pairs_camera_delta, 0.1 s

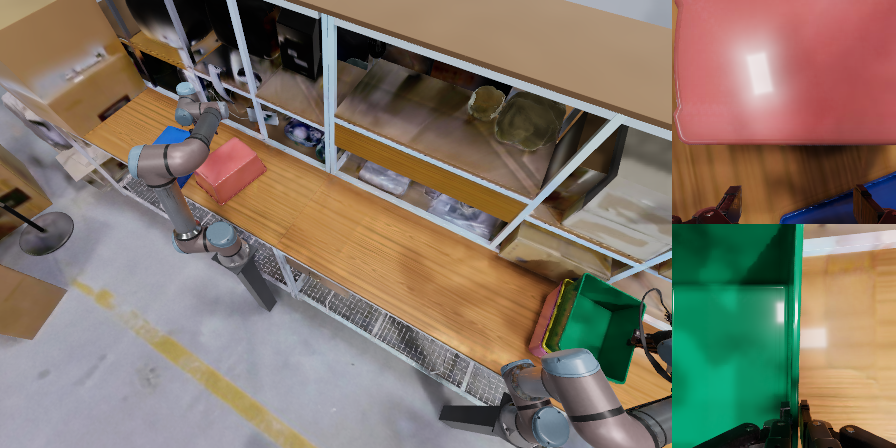R 1062 428 1168, -4 36 93, 83 53 -17, 9. L -665 -447 1712, 0 49 87, -68 64 -36, 88. Camera 1479, 0 -48 -88

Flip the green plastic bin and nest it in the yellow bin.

R: position x=+1 y=+5 z=+22 rotation rx=-2.3 ry=-0.3 rz=+0.1 grip=-9 | L: position x=+0 y=+0 z=+0 rotation rx=+0.1 ry=+0.0 rz=+0.0
